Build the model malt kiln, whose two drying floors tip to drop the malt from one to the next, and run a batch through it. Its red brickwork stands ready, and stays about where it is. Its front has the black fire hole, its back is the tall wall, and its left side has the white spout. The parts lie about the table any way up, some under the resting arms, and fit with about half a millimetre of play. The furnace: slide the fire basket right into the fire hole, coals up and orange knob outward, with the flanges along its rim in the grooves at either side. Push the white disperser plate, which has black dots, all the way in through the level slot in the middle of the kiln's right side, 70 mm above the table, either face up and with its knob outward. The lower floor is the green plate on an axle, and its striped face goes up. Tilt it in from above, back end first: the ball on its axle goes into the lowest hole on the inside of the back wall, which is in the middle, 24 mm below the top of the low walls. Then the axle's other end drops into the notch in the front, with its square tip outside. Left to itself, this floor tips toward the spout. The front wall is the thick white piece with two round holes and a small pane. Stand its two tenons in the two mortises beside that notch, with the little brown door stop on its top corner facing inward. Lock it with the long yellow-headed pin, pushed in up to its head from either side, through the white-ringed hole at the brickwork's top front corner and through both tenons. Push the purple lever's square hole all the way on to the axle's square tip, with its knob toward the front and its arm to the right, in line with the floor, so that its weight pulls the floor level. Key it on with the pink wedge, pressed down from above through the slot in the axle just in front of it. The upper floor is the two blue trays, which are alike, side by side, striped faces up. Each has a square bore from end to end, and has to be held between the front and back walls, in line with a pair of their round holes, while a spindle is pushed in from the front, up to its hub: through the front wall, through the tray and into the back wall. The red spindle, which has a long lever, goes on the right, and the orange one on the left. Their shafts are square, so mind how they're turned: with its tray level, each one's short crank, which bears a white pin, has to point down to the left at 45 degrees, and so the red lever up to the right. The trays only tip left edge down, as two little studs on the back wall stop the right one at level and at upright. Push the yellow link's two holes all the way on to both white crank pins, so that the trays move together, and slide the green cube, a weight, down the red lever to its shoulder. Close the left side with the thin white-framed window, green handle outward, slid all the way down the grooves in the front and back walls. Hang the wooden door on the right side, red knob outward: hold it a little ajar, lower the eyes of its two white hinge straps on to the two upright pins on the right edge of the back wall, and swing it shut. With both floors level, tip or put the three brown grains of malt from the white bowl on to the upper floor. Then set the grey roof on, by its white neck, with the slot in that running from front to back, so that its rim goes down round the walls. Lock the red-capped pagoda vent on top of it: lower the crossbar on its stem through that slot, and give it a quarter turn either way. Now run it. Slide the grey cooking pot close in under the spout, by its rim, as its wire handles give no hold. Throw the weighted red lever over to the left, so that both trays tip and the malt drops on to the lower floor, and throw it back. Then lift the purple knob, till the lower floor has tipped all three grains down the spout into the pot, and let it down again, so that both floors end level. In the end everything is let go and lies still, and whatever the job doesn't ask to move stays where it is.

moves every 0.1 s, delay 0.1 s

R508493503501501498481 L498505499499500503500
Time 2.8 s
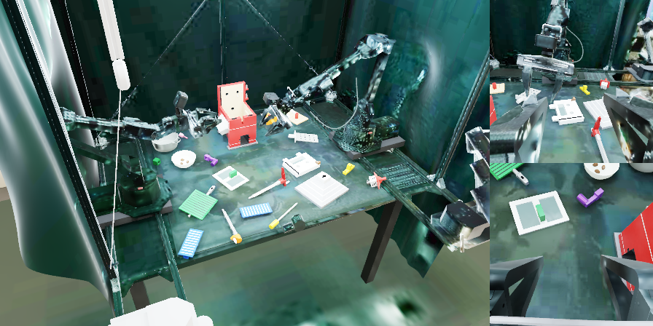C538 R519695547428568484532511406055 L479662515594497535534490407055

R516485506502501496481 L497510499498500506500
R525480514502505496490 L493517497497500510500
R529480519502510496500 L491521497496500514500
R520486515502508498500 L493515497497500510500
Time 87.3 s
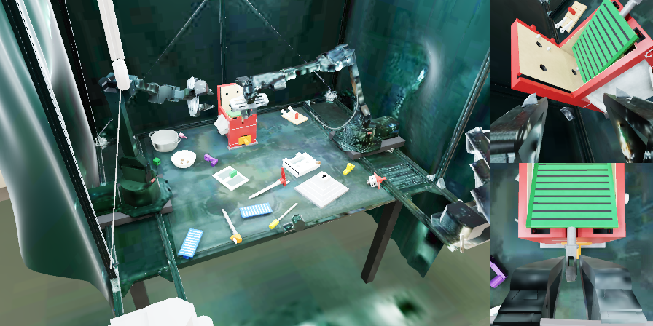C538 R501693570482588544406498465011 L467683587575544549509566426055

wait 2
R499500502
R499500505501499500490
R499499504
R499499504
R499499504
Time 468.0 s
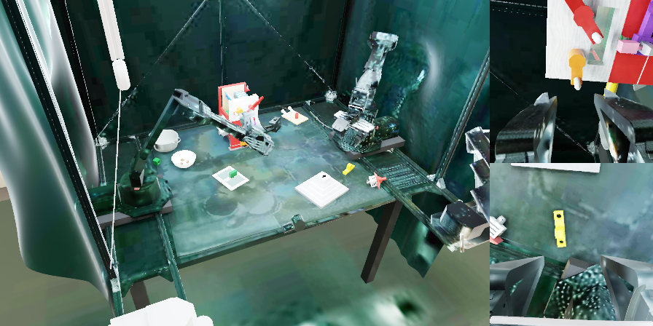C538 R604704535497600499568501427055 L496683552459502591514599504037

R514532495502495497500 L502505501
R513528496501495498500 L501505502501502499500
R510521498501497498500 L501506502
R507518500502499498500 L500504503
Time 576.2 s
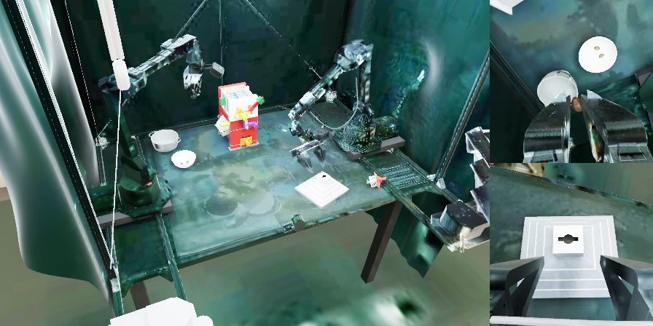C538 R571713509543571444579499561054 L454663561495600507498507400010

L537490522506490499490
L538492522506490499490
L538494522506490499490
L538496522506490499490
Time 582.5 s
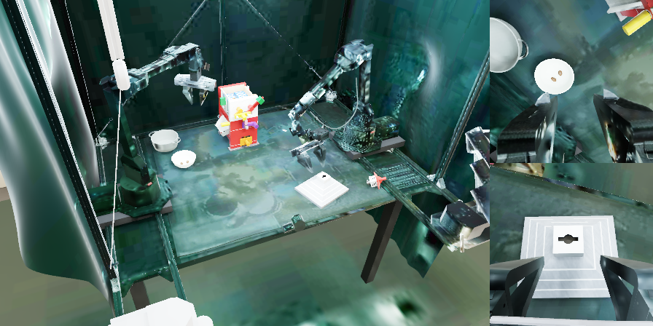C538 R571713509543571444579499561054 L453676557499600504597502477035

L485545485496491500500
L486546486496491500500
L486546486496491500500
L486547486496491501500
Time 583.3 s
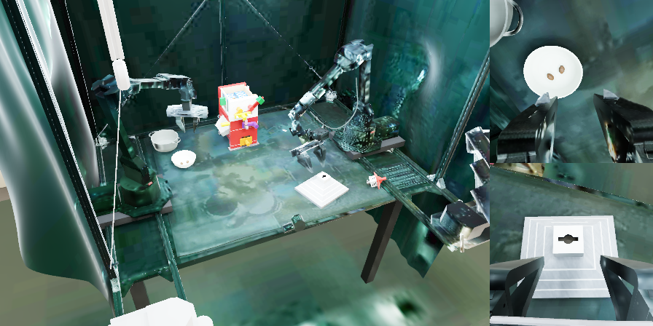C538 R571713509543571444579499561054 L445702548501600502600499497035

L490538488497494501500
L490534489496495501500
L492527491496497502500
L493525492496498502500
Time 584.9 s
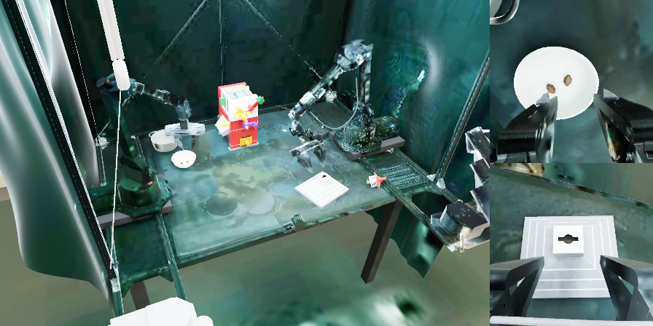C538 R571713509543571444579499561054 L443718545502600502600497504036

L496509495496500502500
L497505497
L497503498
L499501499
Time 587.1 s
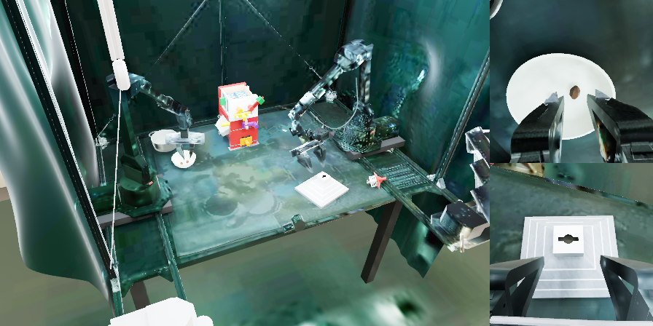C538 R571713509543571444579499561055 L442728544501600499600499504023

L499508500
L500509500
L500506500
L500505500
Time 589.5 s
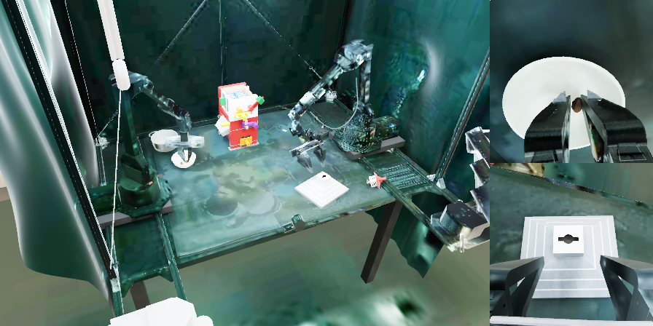C538 R571713509543571444579499561055 L441729543500600497600500504010

L508449508502500498491
L513441512502501498491
L516437514502501497491
L518436512502502497491
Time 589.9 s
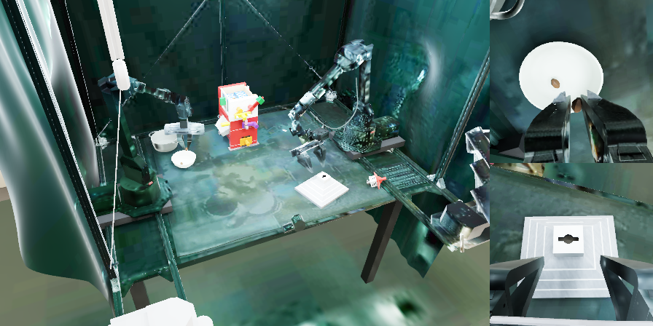C538 R571713509543571444579499561055 L443712545501600498600499505010

L519436511503503497491
L519435511503503497491
L520435512503503497491
L520435513502503497491
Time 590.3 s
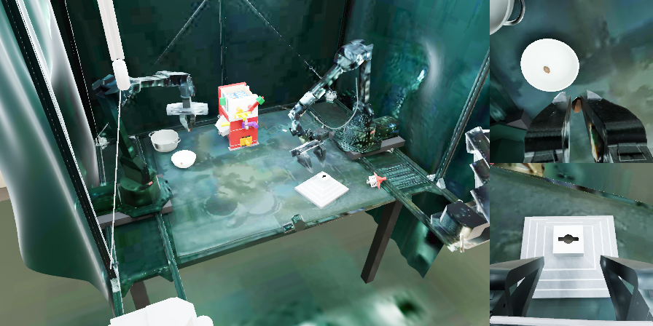C538 R571713509543571444579499561055 L448691549503600499600497503010

L525438515503503496491
L529442518503503496491
L534458520503504496491
L536472522503504496491
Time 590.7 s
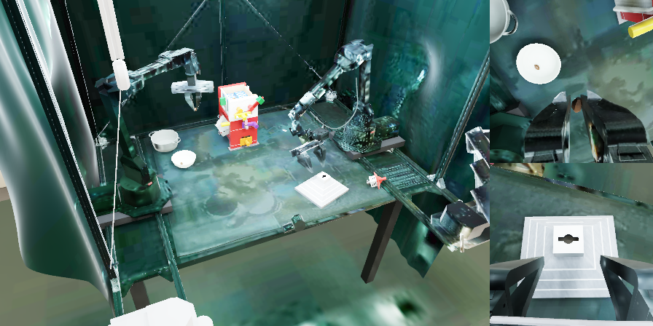C538 R571713509543571444579499561055 L456673556506600501600494500010

L536481522503504496491
L536487523503504495491
L537490523503504495491
L537492523503504495491
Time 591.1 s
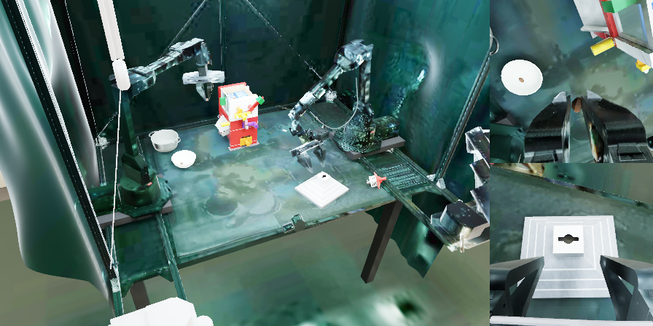C538 R571713509543571444579499561055 L467670564510599503599490496010

L538494523503505495491
L539495523503505495491
L538495522504505495491
L538495522504505495491
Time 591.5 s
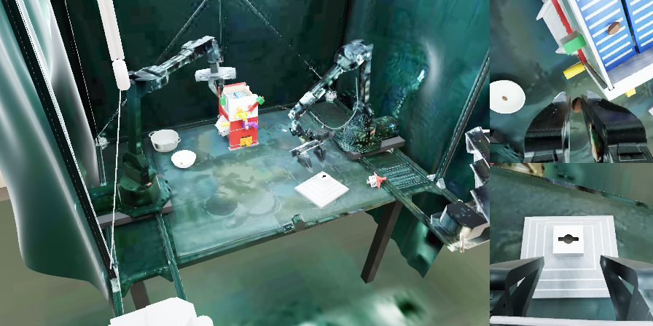C538 R571713509543571444579499561055 L479671573515599504599486493010

L539496522504505495491
L538496521504505495491
L536498519504505495491
L531497516504505495491
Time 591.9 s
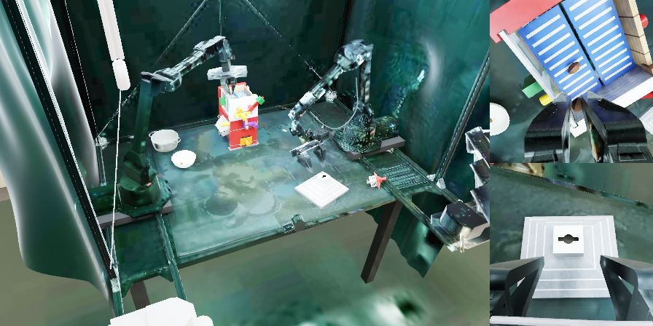C538 R571713509543571444579499561055 L490673582519598506598482489010

L527498512503504496491
L523496508503504496491
L516498504503503497491
L512498500502503497491
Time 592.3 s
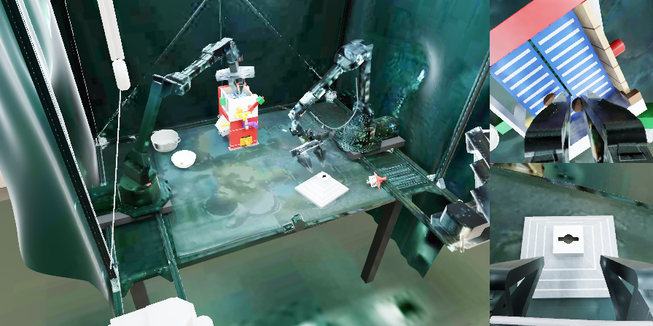C538 R571713509543571444579499561055 L497677586521598506597480486010

L509498499502502498491
L508499498502502498491
L507499497502502498491
L506500498502502499491
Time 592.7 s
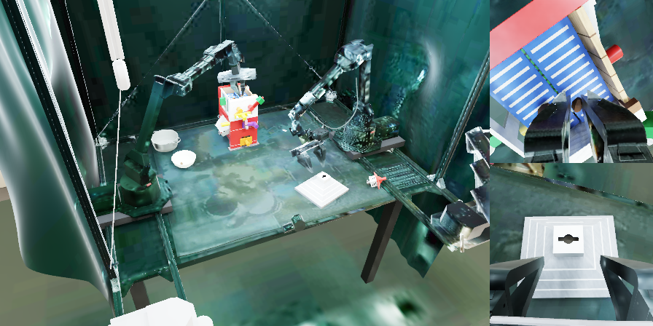C538 R571713509543571444579499561055 L498679587522597507597479486010

L506499497502502499491
L506498497
L506495497502502499491
L505493497502502499491
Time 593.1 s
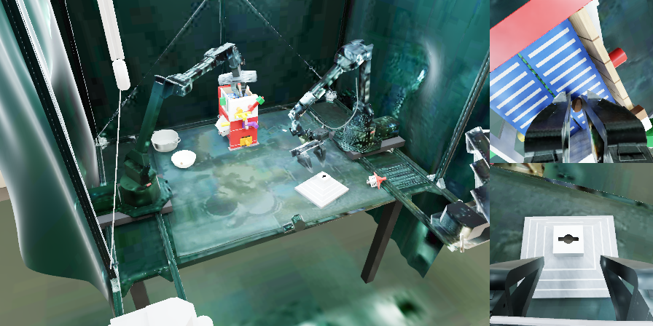C538 R571713509543571444579499561055 L498681587522597507597479486010

L505492497502502498491
L505492496
L505492496
L504491496
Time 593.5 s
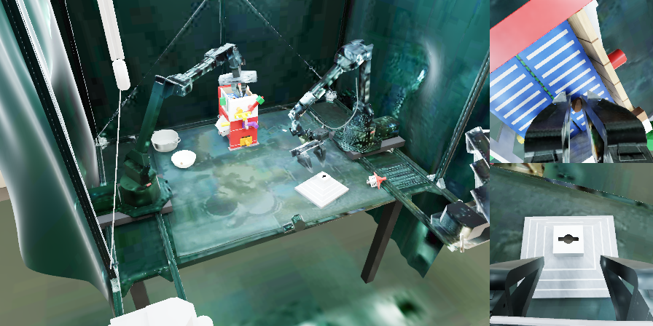C538 R571713509543571444579499561055 L499681587522597507597479485010

L502492497
L501492498
L500494499
L499496500
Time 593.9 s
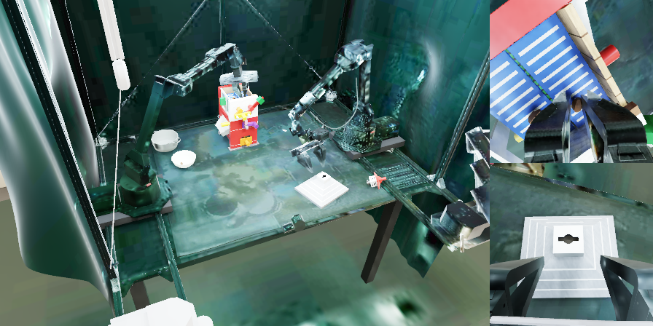C538 R571713509543571444579499561055 L500680586523597508596478484010

L500498500
hold
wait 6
L499499501500500500514
L500499501500500500511
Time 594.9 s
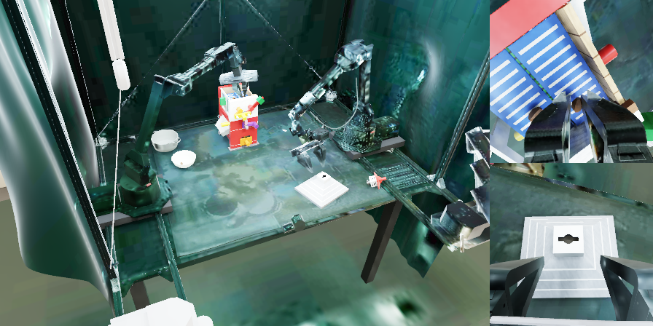C538 R571713509543571444579499561055 L500680586523597508596478484012

L500499501500500500508
hold
L498494501
L496487500
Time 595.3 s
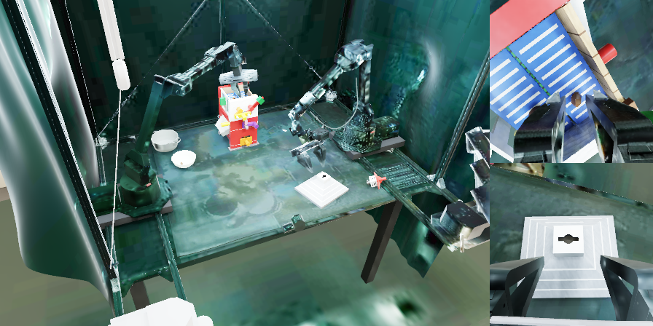C538 R571713509543571444579499561055 L500679586523597508596478484020

L492477498
L489469497500498500500
L475477495498493502500
L464487494497488503500
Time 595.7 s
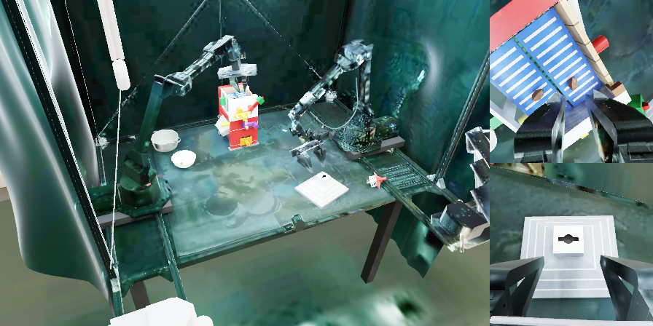C538 R571713509543571444579499561055 L497670584522597507597479485020

L459495494497486503500
L458500491496486504500
L459501487496486504500
L459500484496486504500
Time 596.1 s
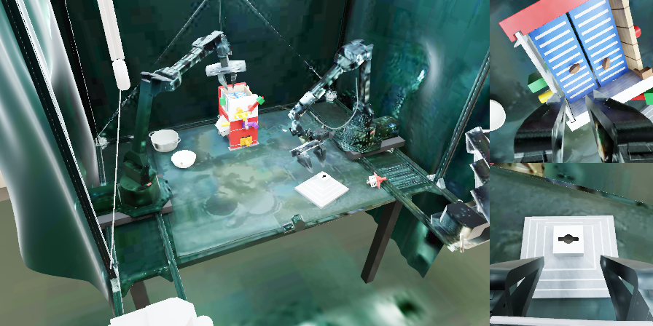C538 R571713509543571444579499561055 L483668580518598507598482501020

L471502490497490503500
L472503489497491503500
L468506484496490504500
L463505480496489504500
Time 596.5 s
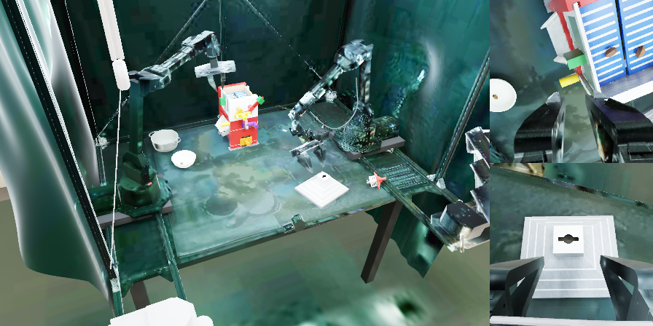C538 R571713509543571444579499561055 L473667574514599506598486512020

L473505487498492503500
L474507486497492503500
L470509481497491503500
L465509477496490504500
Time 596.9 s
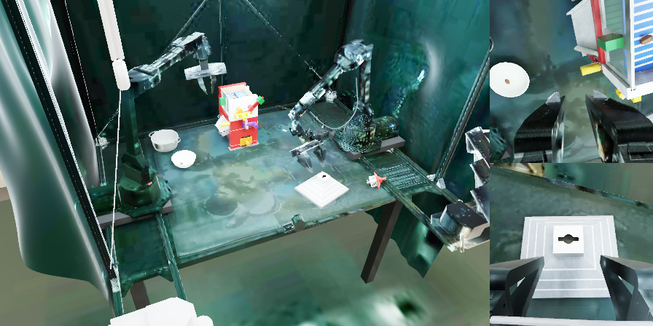C538 R571713509543571444579499561055 L464667568511599505597488521020

L475508485497492503500
L477515485496493503500
L475523481496492503500
L471526478496491504500
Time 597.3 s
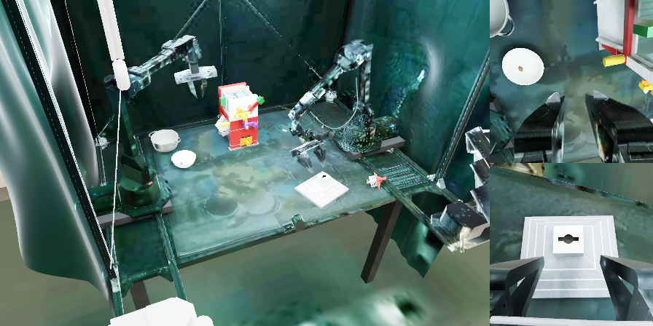C538 R571713509543571444579499561055 L455669561509600504595490529020

L473533480496492504500
L477538482497493503500
L480542484497494503500
L486531490497496503500
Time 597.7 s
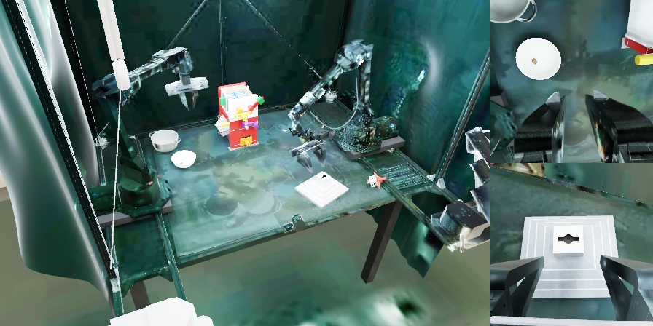C538 R571713509543571444579499561055 L448678554507600504593492536020

L487533490496496503500
L486539488496495503500
L484545487496494503500
L488533491497496503500
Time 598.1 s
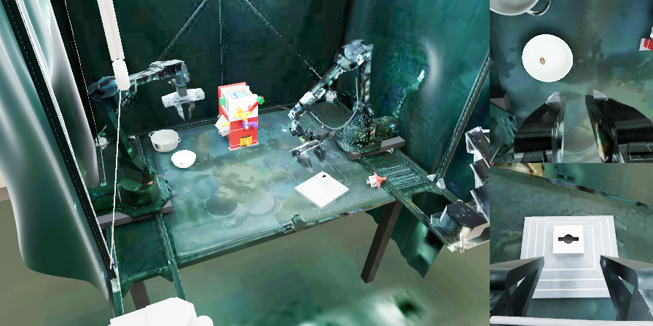C538 R571713509543571444579499561055 L444688550505600503592494539020

L488534490497496503500
L487539488497496503500
L485545486496496503500
L488534490496496502500
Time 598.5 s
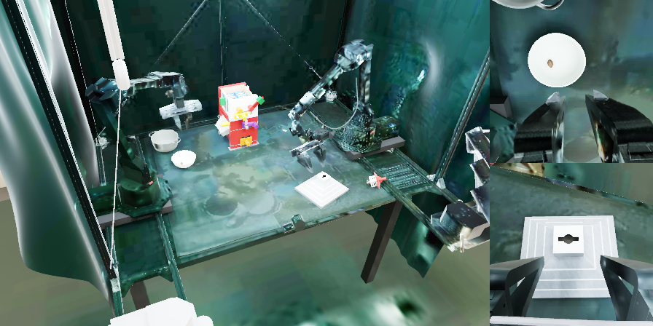C538 R571713509543571444579499561055 L441698546504600503591495542020

L488534490496496502500
L489536488496496502500
L489536487496496503500
L489533488496497503500
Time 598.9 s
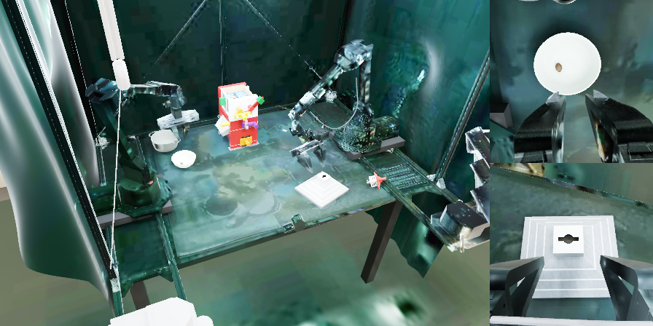C538 R571713509543571444579499561055 L439707543504600503590495544020

L491526491496497503500
L493525493496498503500
L493524494496498502500
L494523494496498502500
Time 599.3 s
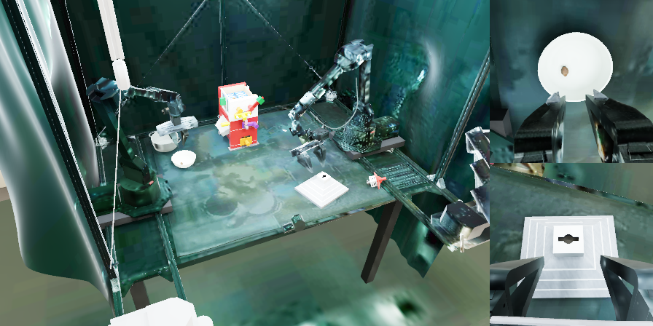C538 R571713509543571444579499561055 L438712542503600503589495545020

L494520495496498502500
L495520494495498503500
L494520494495498503500
L494519494495498503500
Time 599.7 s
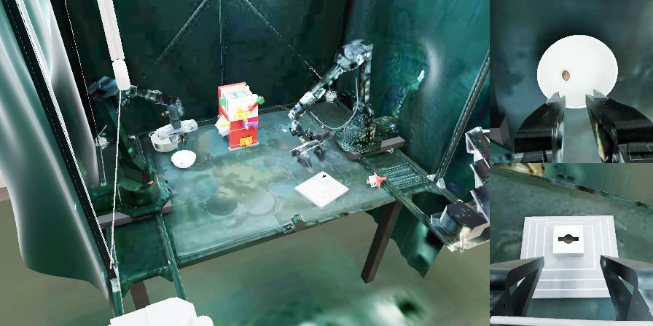C538 R571713509543571444579499561055 L437716542503600503589496546020

L494518494496498502500
L494515494496499502500
L495513494496499502500
L495511494495499503500
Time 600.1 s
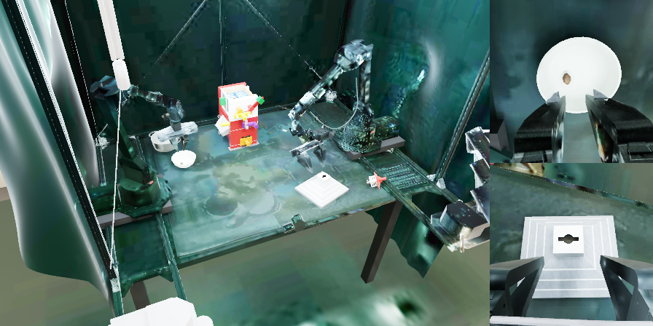C538 R571713509543571444579499561055 L437717542504600503589495546020

L495511493495499503500
L495511494496499502500
L495510494496499502500
L496508495497499502500
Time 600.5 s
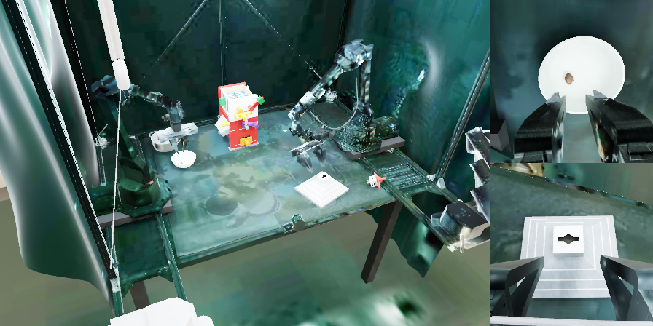C538 R571713509543571444579499561055 L437719541502600501589497546020

L497505497
L498503498
hold
hold
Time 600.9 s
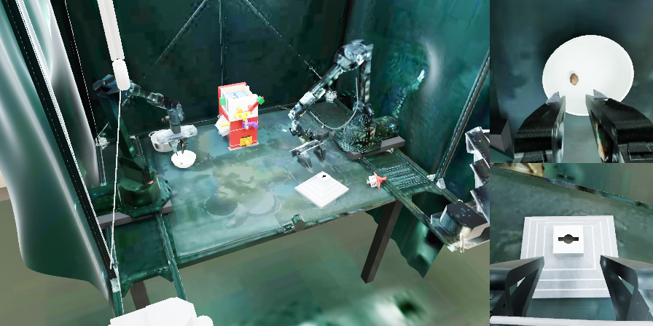C538 R571713509543571444579499561055 L436720540501600499589499546020

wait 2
L501503500
L501506500
L500507501
L500507501
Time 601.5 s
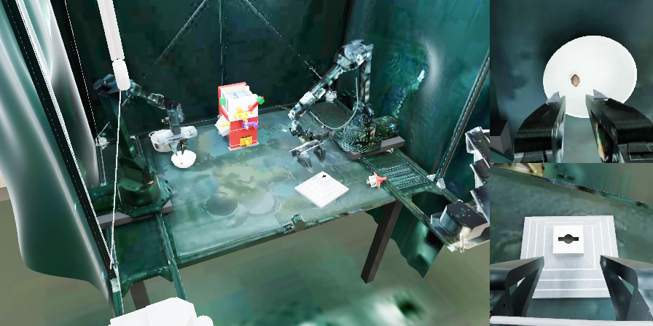C538 R571713509543571444579499561055 L436722540501600499588500547020

L500507500
L500507500
L500508500
L501508501
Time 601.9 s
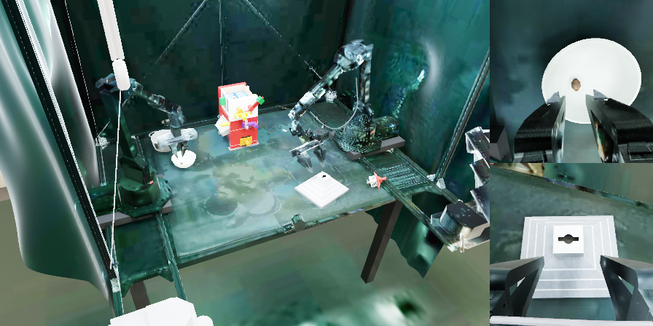C538 R571713509543571444579499561055 L436724540501600499589500547020

L501507501
L501507500
L500508500
L500507500
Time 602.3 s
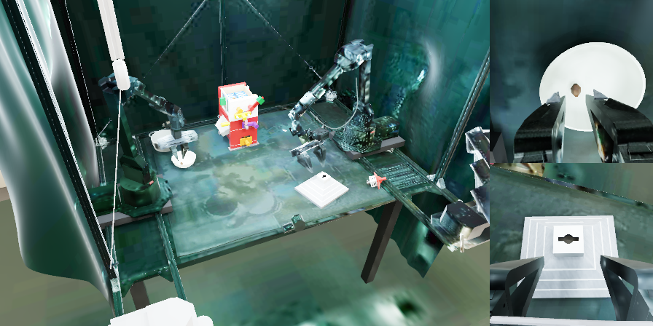C538 R571713509543571444579499561055 L436727540501600499589500547020

L501507500
L501508500
L500508500
L500508500
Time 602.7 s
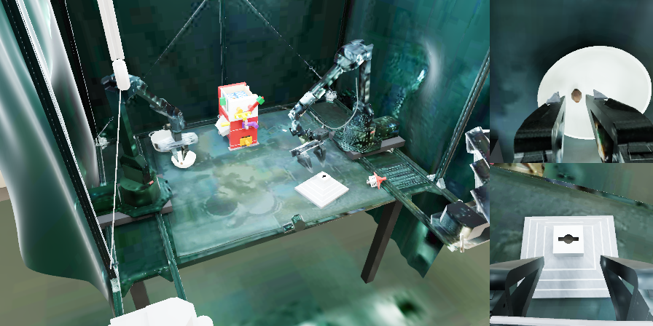C538 R571713509543571444579499561055 L436730540501600499589500547020

L500508500
L501508501
L500506500
L500502500
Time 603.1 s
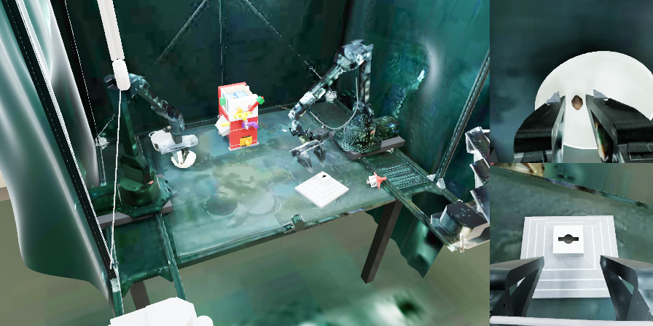C538 R571713509543571444579499561055 L436732541501600499589500546020

hold
hold
hold
L500500500500499499480
L500500500500499499480
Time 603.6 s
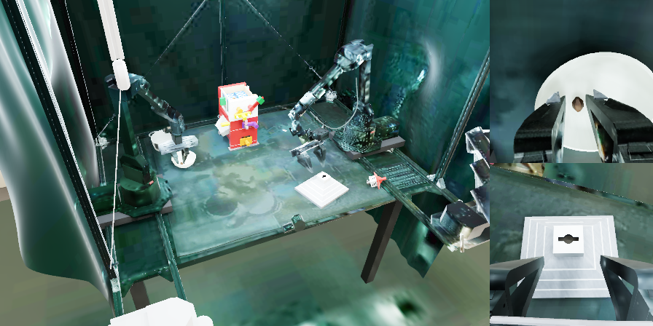C538 R571713509543571444579499561055 L436733540501600499588500547009

L500500500500500500491
L500500500500500500491
L501500500500501500491
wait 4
L500492500
L500485500
